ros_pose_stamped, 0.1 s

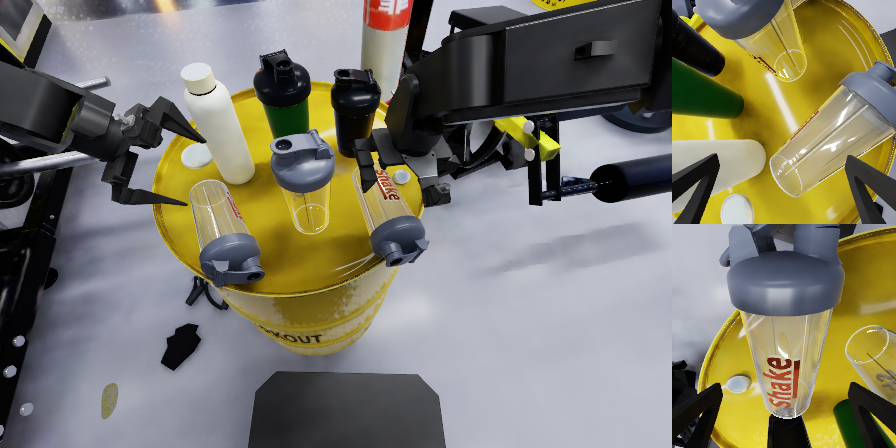R 531 -58 112, 2 11 -99, -25 96 10, 98. L 514 260 156, 17 -62 -77, -92 19 -35, 99. Base. Camera 218 29 501, 51 2 -86, 2 -100 -1
right_pose: {position: {x: 0.5313, y: -0.0583, z: 0.1122}, orientation: {x: -0.124, y: 0.991, z: 0.054, w: 0.015}}
right_gripper: {position: 0.0983}
left_pose: {position: {x: 0.5141, y: 0.2602, z: 0.1561}, orientation: {x: 0.552, y: -0.760, z: 0.319, w: 0.123}}
left_gripper: {position: 0.0991}
base: {forward: 0.0000, left: 0.0000, turn_left: 0.000}

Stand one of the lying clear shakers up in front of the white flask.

right_pose: {position: {x: 0.5311, y: -0.0582, z: 0.1124}, orientation: {x: -0.123, y: 0.991, z: 0.054, w: 0.015}}
right_gripper: {position: 0.1000}
left_pose: {position: {x: 0.4953, y: 0.2529, z: 0.1560}, orientation: {x: 0.476, y: -0.849, z: 0.219, w: 0.069}}
left_gripper: {position: 0.1000}
base: {forward: 0.0000, left: 0.0000, turn_left: -0.001}
